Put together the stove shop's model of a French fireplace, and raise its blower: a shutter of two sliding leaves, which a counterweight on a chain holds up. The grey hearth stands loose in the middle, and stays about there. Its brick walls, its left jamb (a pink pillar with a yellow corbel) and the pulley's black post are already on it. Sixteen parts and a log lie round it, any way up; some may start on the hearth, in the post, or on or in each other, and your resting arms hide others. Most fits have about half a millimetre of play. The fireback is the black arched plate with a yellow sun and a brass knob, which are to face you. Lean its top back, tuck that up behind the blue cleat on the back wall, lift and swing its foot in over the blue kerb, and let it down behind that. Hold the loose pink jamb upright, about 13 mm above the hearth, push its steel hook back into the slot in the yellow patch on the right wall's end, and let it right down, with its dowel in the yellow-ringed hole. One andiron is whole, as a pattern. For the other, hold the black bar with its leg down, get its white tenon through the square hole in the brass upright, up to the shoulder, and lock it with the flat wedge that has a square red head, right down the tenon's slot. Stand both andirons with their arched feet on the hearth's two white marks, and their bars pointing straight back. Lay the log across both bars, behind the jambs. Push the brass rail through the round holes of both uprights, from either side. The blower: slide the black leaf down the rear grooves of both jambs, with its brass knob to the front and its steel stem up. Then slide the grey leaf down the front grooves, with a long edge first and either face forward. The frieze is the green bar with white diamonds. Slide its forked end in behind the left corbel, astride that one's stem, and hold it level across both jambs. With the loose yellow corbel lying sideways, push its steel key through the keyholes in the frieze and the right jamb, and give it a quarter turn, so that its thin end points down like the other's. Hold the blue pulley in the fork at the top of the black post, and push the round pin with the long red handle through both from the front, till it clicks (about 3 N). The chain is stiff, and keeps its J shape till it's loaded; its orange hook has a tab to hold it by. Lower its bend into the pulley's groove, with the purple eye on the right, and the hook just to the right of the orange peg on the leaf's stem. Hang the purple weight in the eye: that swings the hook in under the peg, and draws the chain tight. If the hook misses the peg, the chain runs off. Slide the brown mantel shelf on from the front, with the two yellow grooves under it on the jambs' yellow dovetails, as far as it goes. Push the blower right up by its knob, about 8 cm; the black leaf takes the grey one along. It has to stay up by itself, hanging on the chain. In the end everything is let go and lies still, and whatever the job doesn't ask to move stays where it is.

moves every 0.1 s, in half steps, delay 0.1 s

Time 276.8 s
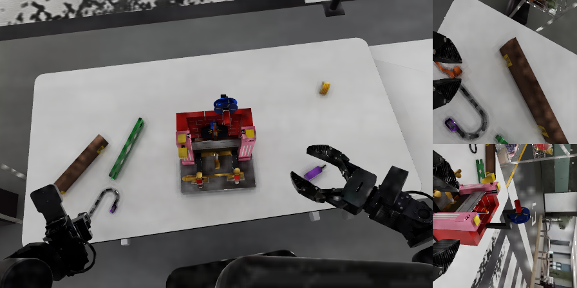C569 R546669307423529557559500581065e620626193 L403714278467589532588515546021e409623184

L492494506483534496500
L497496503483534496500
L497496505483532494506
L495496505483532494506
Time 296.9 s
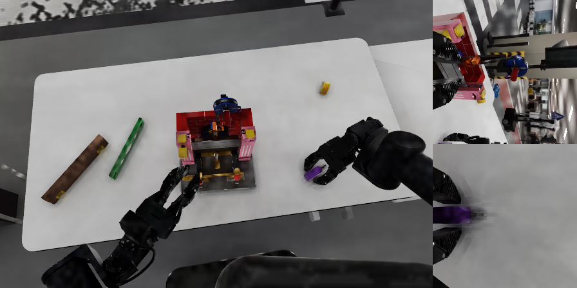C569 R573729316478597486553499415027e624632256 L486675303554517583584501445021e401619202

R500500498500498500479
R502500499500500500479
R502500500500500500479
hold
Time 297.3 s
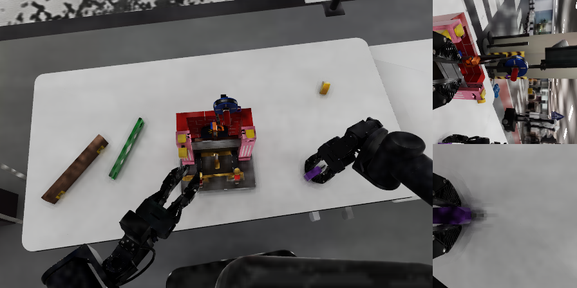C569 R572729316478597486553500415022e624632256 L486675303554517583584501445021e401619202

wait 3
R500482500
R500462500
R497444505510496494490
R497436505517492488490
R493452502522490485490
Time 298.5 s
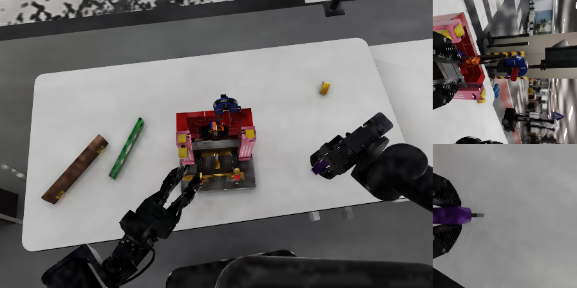C569 R574716317498600508561508421022e631627251 L486675303554517583584501445021e401619202

R491492496527486480490
R489496493526488479490
R492498492526488479490
R487500495525486481490
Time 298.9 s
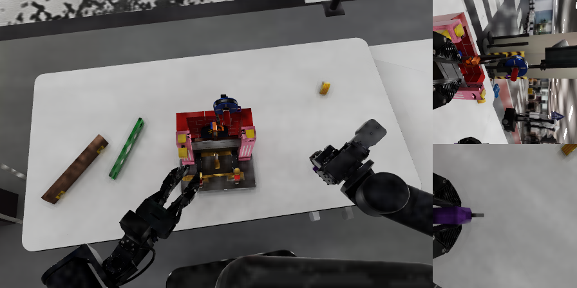C569 R575714318514595529570512429022e630629249 L486675303554517583584501445021e401619202

R491502494526488479490
R493502494526488479490
R494504492526488479490
R495504495526488477490
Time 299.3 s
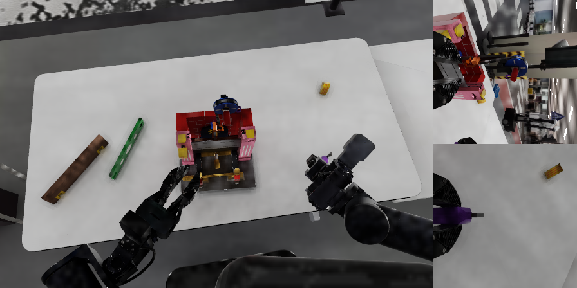C569 R574713319524583549578514439022e627633246 L486675303554517583584501445021e401619202

R495504495524488479490
R495506495526488479490
R497506497528490478490
R496510493526490477490
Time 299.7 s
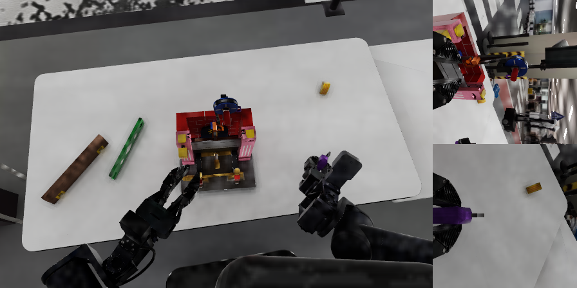C569 R574713320532567567585512448022e622638242 L486675303554517583584501445021e401619202

R497510495526488477490
R499512498526488477490e464528461
R499514498526488479490e457530457
R503520495524492479490
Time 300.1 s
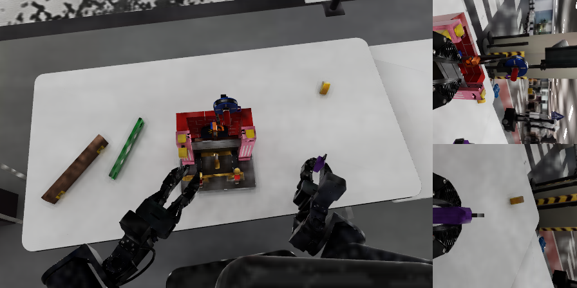C569 R573714320534546582591507459022e615643237 L486675303554517583584501445021e401619202

R506522499526492477490
R500526500518494486490
R500526498506496493490
R498516501e473510483
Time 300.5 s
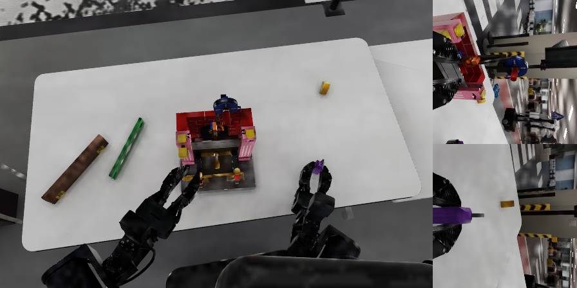C569 R574719319535529589593500464022e605648233 L486675303554517583584501445021e401619202

R495512503504500499490e473510483
R500514498
R500512500502500499490
R497508505
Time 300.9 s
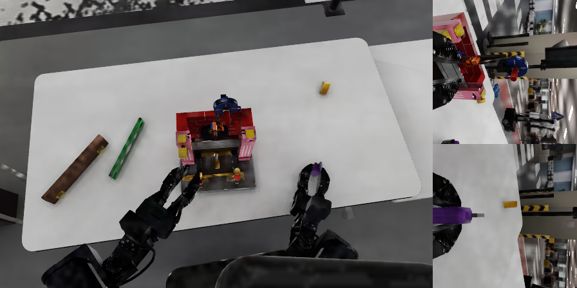C569 R574723319534528590593499464022e601650231 L486675303554517583584501445021e401619202

R497506505
R497500503
R497496503
R497496503
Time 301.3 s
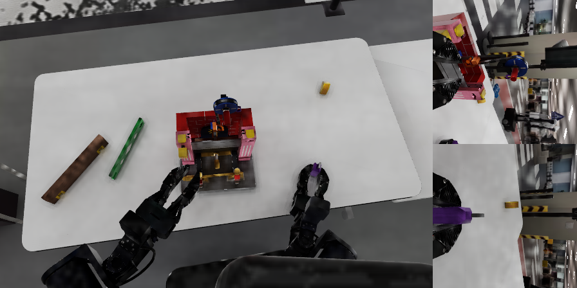C569 R574724319534527590594499465022e599651231 L486675303554517583584501445021e401619202

R497496503
R497496503
R497496503
R498498501
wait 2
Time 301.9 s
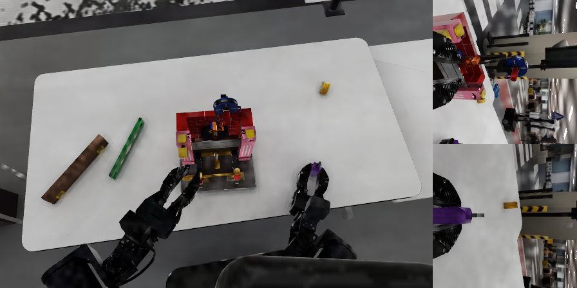C569 R574723319534527590594500465022e599651231 L486675303554517583584501445021e401619202

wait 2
R500504500
R500506500
R500506500
R500506500
R500504500
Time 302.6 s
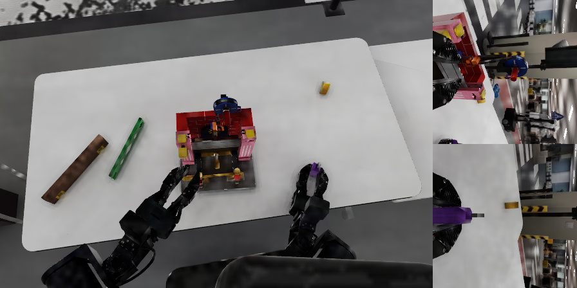C569 R574725319534527590594500465022e598651231 L486675303554517583584501445021e401619202

hold
hold
hold
R500500500502498499514
R500500500502498499513
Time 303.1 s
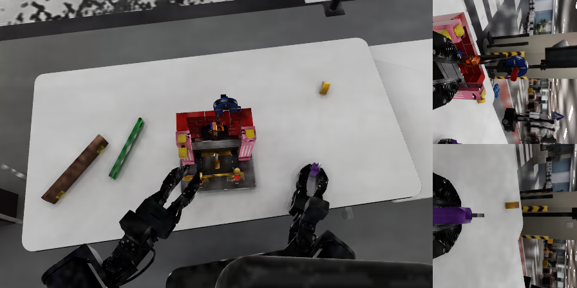C569 R574725319534526590594500465022e597651231 L486675303554517583584501445021e401619202

R500502500500500500511
hold
hold
hold
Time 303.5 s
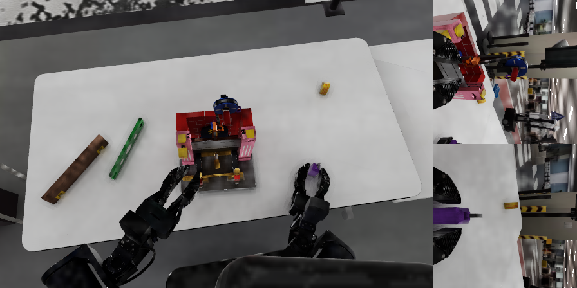C569 R574725320534526590594500465033e597651231 L486675303554517583584501445021e401619202

hold
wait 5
R491480477
R484458457
R487456450496484499500
